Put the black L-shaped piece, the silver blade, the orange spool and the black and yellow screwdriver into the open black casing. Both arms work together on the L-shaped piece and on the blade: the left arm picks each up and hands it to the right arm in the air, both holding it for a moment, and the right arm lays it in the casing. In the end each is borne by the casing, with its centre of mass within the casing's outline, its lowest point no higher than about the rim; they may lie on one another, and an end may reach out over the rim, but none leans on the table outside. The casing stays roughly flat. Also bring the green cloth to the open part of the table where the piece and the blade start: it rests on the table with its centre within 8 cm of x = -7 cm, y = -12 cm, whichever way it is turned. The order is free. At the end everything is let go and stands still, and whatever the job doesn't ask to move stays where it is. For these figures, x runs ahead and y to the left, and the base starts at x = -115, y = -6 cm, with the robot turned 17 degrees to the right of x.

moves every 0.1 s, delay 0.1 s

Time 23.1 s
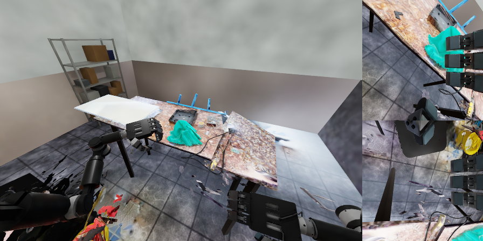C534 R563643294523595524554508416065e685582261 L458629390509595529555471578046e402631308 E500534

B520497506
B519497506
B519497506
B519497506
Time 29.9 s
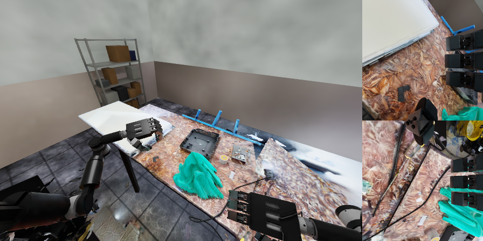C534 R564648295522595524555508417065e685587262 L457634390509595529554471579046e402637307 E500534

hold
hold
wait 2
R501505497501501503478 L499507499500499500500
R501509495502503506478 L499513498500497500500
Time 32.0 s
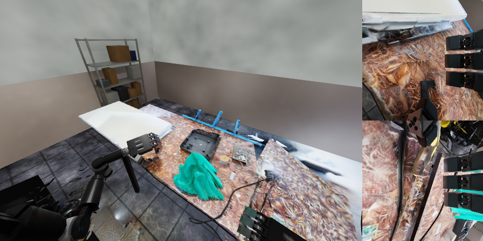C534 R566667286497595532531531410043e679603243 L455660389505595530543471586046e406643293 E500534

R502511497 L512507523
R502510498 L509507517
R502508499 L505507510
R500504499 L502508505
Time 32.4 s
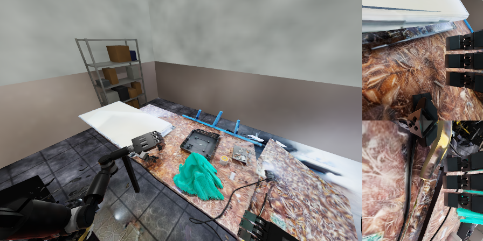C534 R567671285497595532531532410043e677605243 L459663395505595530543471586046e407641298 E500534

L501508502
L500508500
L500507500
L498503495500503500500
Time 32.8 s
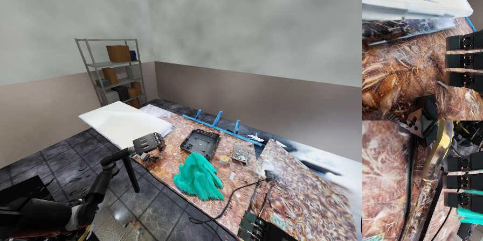C534 R567671285496595532531532410043e677606242 L459666396505595530543471586046e407640300 E500534

L497501490500505500500
L495500484500507500500
L494500480500508500500
L493501479500509500500
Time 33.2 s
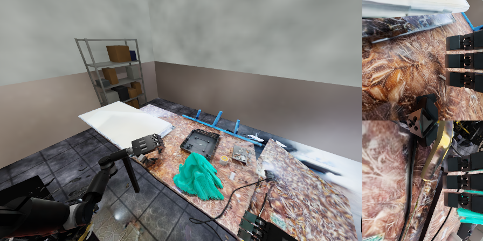C534 R567671285496595532531532410043e677606242 L457666390508595530550470581046e403640300 E500534

L494501480500509500500
L494500480500509500500
L494500480500508500500
L494500483500507500500
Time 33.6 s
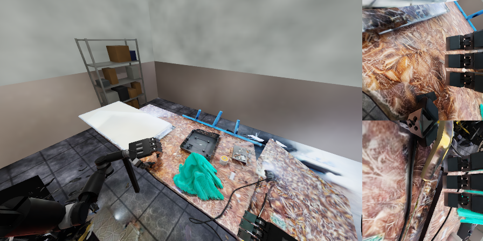C534 R567671285496595532531532410043e677606242 L455666382512595529560470574046e399641301 E500534

L495501485500507500500
L496500488500505500500
L497500490500504501500
L498496494
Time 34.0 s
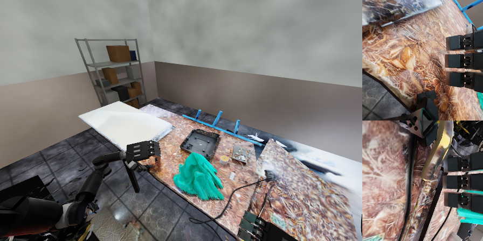C534 R567671285496595532531532410043e677606242 L453666377514595528566470569046e396641301 E500534

L499491498
L498488496500502500500
L496488491500503500500
L493489485501505500500
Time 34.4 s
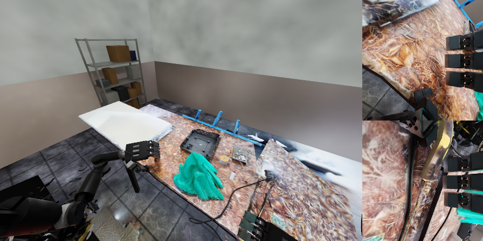C534 R567671285496595532531532410043e677606242 L453662374514595526569471567046e395641300 E500534

L491491479501507500500
L492494484500505500500
L495497490500503500500
L498498495
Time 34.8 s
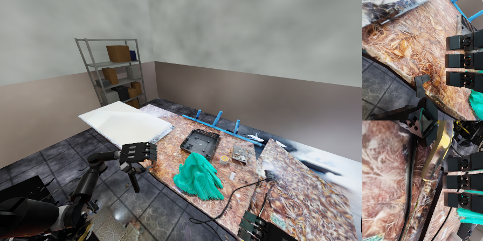C534 R567671285496595532531532410043e677606242 L450660367516595526573471562046e393642299 E500534

hold
hold
hold
hold
R500501500500500500470 L499500499504499498487
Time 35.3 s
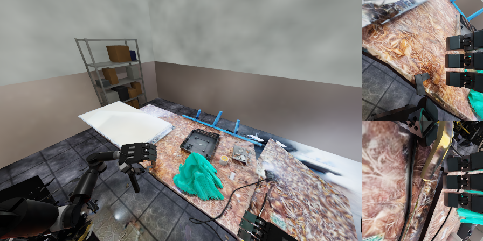C534 R567671285496595532531532410043e677606242 L450660367516595526574471561046e393642298 E500534

R500501500500500500470 L498500498509498496487
R500502500500500500505 L496501494518496492500
R500502500 L494501491526495489500
R500502500 L494502488528495488500
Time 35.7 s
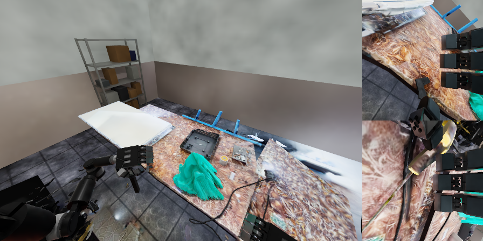C534 R567671285496595532531532411012e677606242 L448660366523583551566448554033e393645291 E500534

R500502500 L495502490528494488500
L497505493528494488500
L498507495528495488500
R501493500 L500508498526495489500
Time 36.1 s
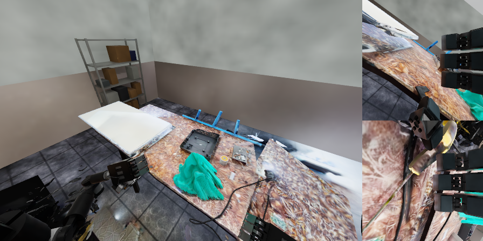C534 R567672285496594533531532411012e677605243 L446661363528547584550418529033e393647286 E500534

R501486499 L503509500523496490500
R502476499 L503507502516498493500
R502467499 L502504501509499496500
R501463499 L501501501504500498500
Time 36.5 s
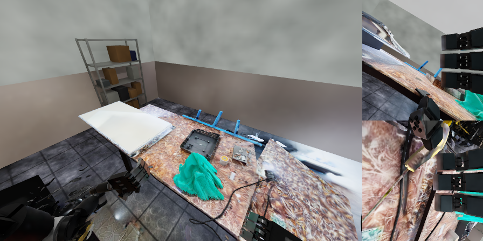C534 R567663285497594533531532411012e680600244 L447664364527520594540409508033e392645292 E500534

R501461499
R500472499
R500483499
R500493499
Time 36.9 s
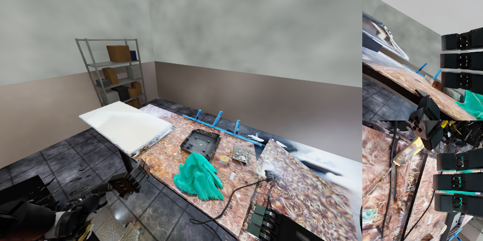C534 R567650285497595532531532411012e683593247 L447664364528520594539408508033e392644294 E500534

R501499500
hold
hold
R500504500498502500525
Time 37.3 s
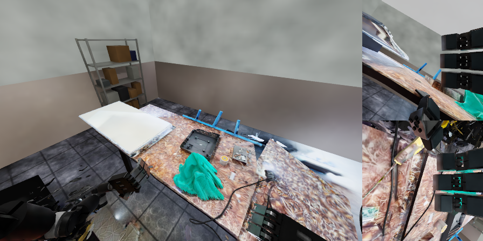C534 R568650285497595532531532411012e683592247 L447664364528520594539408508033e392644294 E500534

R501509500496503500525
R502519501491507500507
R503529503487511500500
R502531502487511501500
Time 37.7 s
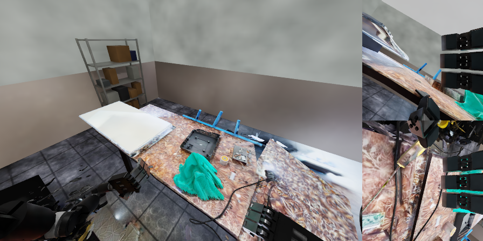C534 R568657286499598521522521405037e681595243 L447664364528520594539408508033e392644294 E500534

R502529501488509501500
R501525500493505500500
R501522500498502500500
R500516500
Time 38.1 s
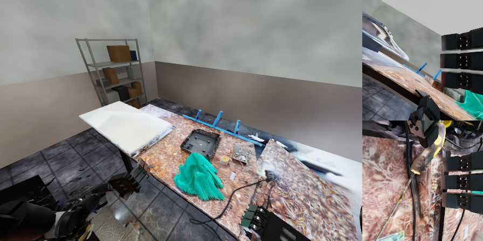C534 R569669285500600510514510401036e678600237 L447664364528520594539408508033e392644294 E500534

R500511500
R500508500
R500507500
R500504500
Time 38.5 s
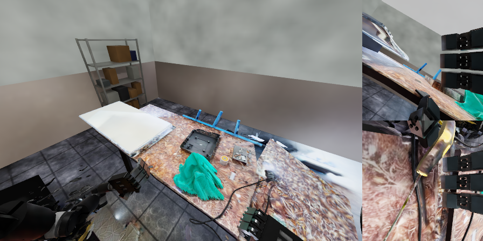C534 R569672285500600510514510402036e677603237 L447664364528520594539408508033e392644294 E500534

hold
hold
hold
R500501501500500500480
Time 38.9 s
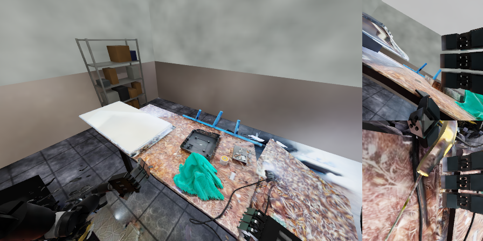C534 R569673285500599510514510402036e676604237 L447664364528520594539408508033e392644294 E500534

R500502500500500500480
R500503500
R500503500
R500502500
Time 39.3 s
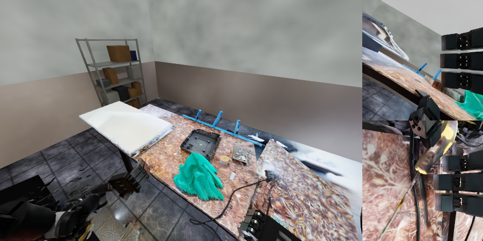C534 R569673285499599510514510401016e676604237 L447664364528520594539408508033e392644294 E500534

hold
R501496500
R501491499
R500486499
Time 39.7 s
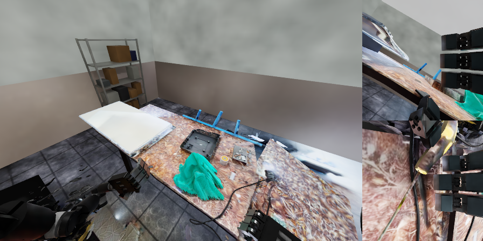C534 R569673285501599510514510402016e677603237 L447664364528520594539408508033e392644294 E500534

R500483499
R501475499
R501468499
R500467500
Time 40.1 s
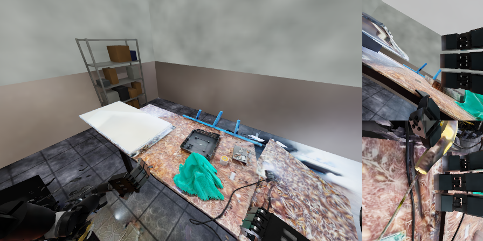C534 R569662285500599511514511402016e679597238 L447664364528520594539408508033e392644294 E500534

R500469499
R500478499
R500486499
R500494500
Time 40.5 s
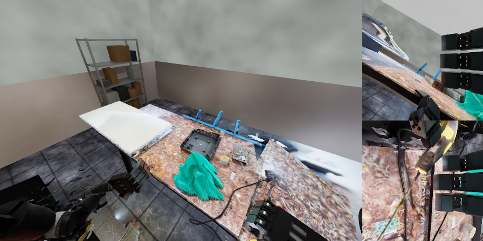C534 R569652285500599510514510402016e682592239 L447664364528520594539408508033e392644294 E500534

hold
hold
hold
R498497507
R497494515
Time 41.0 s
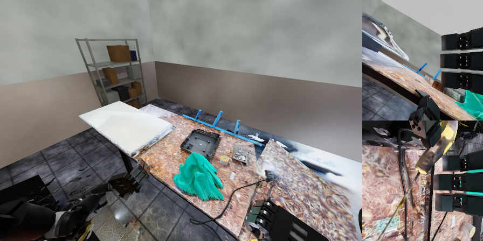C534 R569652285501600510514509401016e682591241 L447664364528520594539408508033e392644294 E500534

R492487532499499499500
R488481547
R485477556500498500500
R485475561
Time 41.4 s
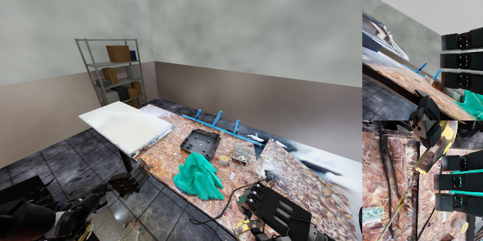C534 R565645303502600509516509402016e678600243 L447664364528520594539408508033e392644294 E500534

R484474564499498500500
R483474564
R480476563499498501500
R480480570e419582564
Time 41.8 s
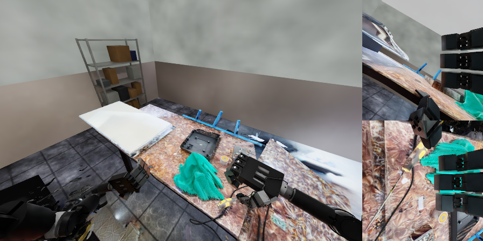C534 R557635327501600507520507402016e660624248 L447664364528520594539408507033e392644294 E500534

R481484576501500499500e444548588
R479488571501498499500
R477494568
R476498567500498500500
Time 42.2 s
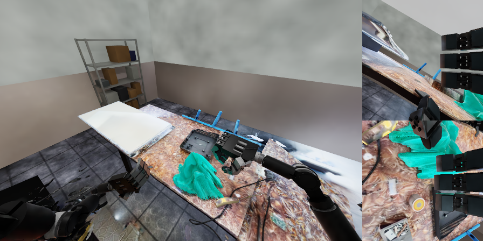C534 R548631358502600508521507402016e636642276 L447664364528520594539408508033e392644294 E500534

R475503566
R473505565499498500500
R472509563e469487550
R472511563499498500500e469483546
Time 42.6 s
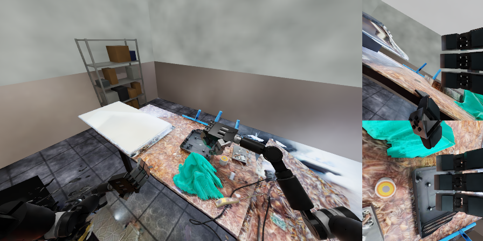C534 R538635385504600507524506403016e620640298 L447664364528520594539408508033e392644294 E500534

R473512563
R471511562499498501500
R472514556
R474514550499498501500
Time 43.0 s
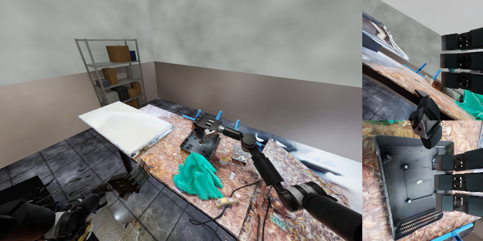C534 R528642412505600507525505403016e605632314 L447664364528520594539408508033e392644294 E500534

R481523533
R488529517
R494532505
R497530500
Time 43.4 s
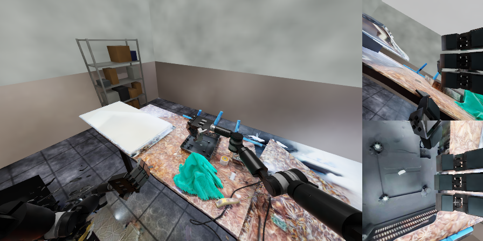C534 R523654422505600506527505404016e594624321 L447664364528520594539408508033e392644294 E500534

R499523499
R499515499
R499507500
hold
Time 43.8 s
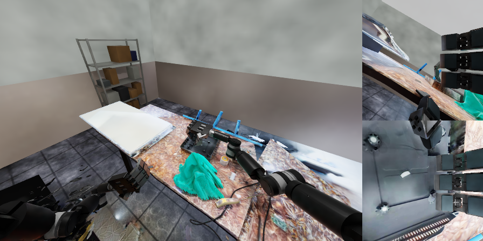C534 R523662421505600506526504404016e592624320 L447664364528520594539408508033e392644294 E500534

hold
hold
hold
R500492500500500500537
R501485500500500500537
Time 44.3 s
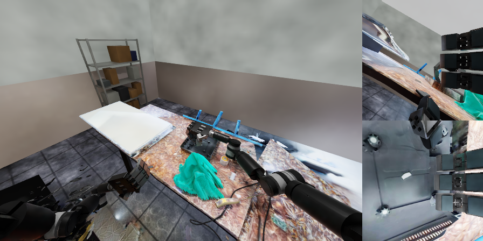C534 R522661421504600505527503404040e592624321 L447664364528520594539408508033e392644294 E500534

R502471500500500500512
R503460499
R511458487502501498500
R519463476502502497500
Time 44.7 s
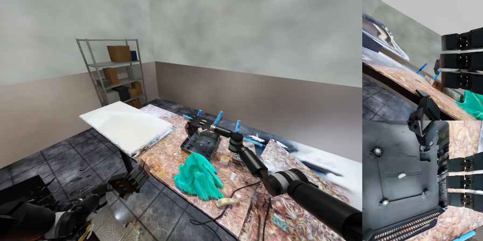C534 R523644419503600505526504404052e599626319 L447664364528520594539408508033e392644294 E500534

R530474463502502495500
R537480453503502494500
R540483449503503494500
R539485448502503494500
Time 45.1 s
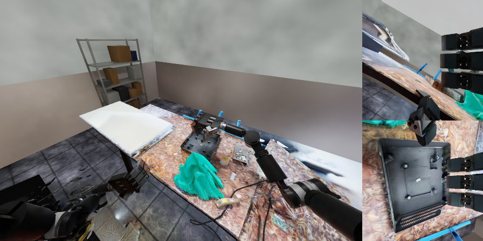C534 R536634400508599506524504403052e617633311 L447664364528520594539408508033e392644294 E500534

R536488446503503494500
R533491444503504494500
R528497440502504494500e546500467
R524501439502503494500e544497465
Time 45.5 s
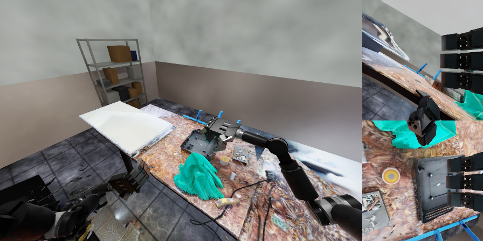C534 R549629376515599509519506402052e634636297 L447664364528520594539408508033e392644294 E500534

R519508437503503494500
R514512437503503494500
R509516436502503494500
R507518436502503495500
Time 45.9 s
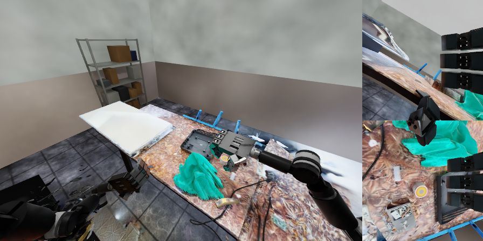C534 R554633349523597511516508402052e643637276 L447664364528520594539408507033e391643295 E500534

R505522444501503496500
R503525451500503497500
R500527466498502500500 L501498500
R499532479497502502500e491485440
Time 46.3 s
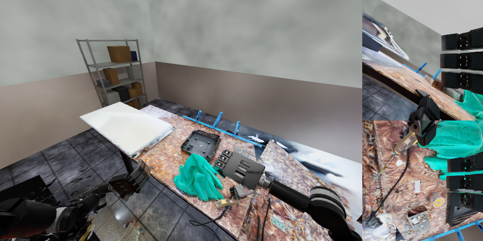C534 R555644324528595513511510401052e634642236 L448666361531520593540408506033e390642295 E500534

R501526492e501489471 L500503499
R498516496 L499503499
R499507500
R500502500
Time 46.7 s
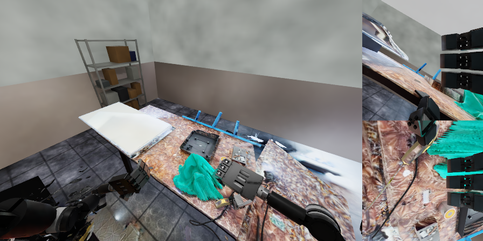C534 R555652323529595512510509401052e633638225 L447666360530520593539408507033e390642295 E500534

hold
hold
hold
R500505499500501502491
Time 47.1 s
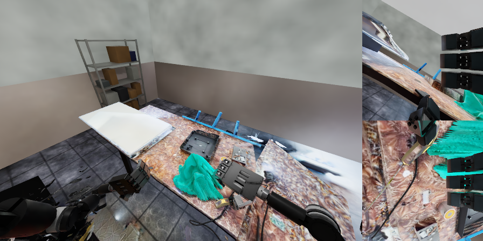C534 R555652323529595512510509401052e634637224 L447667360530520593539408507033e390642295 E500534

R501509497499502503491
R502517494499504505500
R502524492499506507500
R502526493499505505500
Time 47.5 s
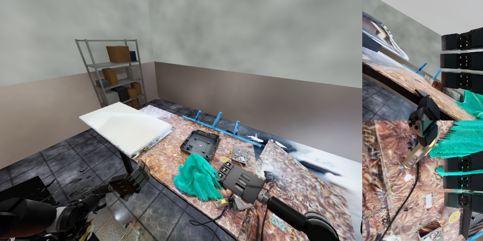C534 R556658321522597510504509401043e639634222 L447667360530520593539408507033e390642295 E500534

R501523497500502503500
R500516500
R501511501
R500509501
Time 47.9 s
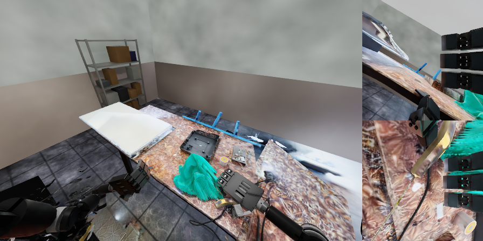C534 R556667320520598509502509400043e646630223 L447667360530520593539408507033e390642295 E500534

R500508500
R500504500
hold
hold
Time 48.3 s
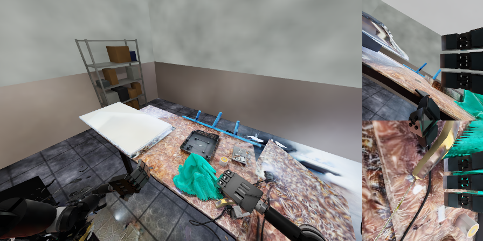C534 R556668320519598509502509400043e648630224 L447667360530520593539408507033e390642295 E500534

hold
R500500500500500500470
R500500500500500500470
hold
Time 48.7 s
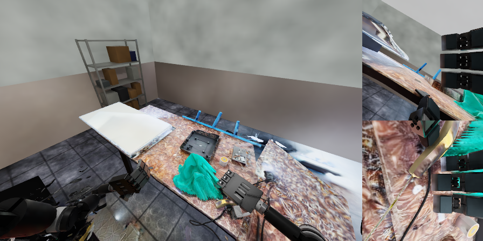C534 R556668320519598509502509400013e648630224 L447667360530520593539408507033e390642295 E500534

hold
hold
hold
hold
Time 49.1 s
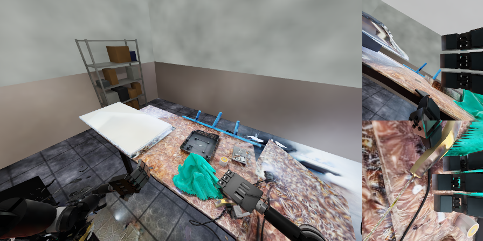C534 R556668320519598509502509400013e647630224 L447667360530520593539408507033e390642295 E500534

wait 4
R500494500
R500488500
R500484500
R499481500
R499480500
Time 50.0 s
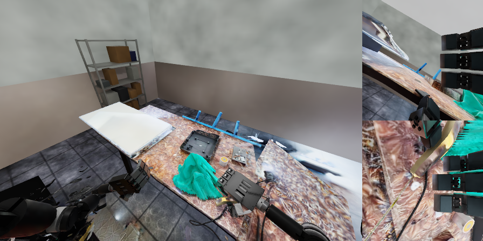C534 R556662320520598509502509400013e644631221 L447667360530520593539408507033e390642295 E500534

R500481500
R500484500
R500487500e484503492
R500493500
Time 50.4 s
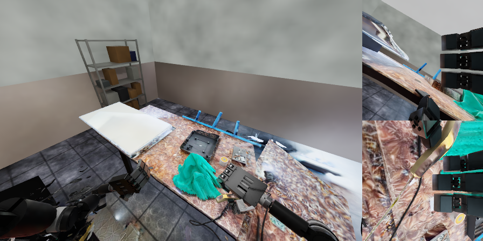C534 R556656320520597510502509400013e639632218 L447667360530520593539408507033e390642295 E500534

R499497499
hold
hold
hold
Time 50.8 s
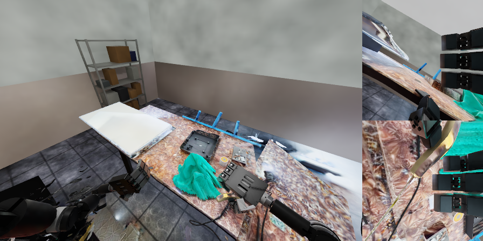C534 R556655320520598509502509400013e635633217 L447667360530520593539408507033e390642295 E500534

hold
R500493503
R501486505
R502477511
R502470515
R501472524500499500500
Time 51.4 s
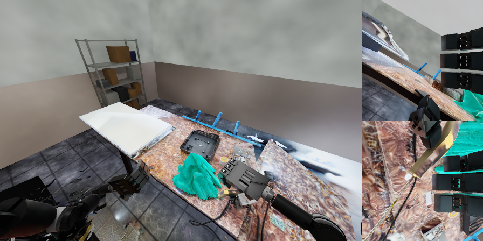C534 R557646323519598508502508400013e629638223 L447667360530520593539408507033e390642295 E500534

R500477532500498500500
R498480541501496500500
R498483545501495500500
R497485547501495500500
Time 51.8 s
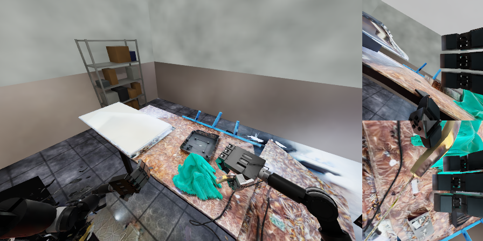C534 R556638339519598509507508401013e620646245 L447667360530520593539408507033e390642295 E500534

R496487548501495500500
R493490547500495500500
R491492547500495500500
R487494546501496501500
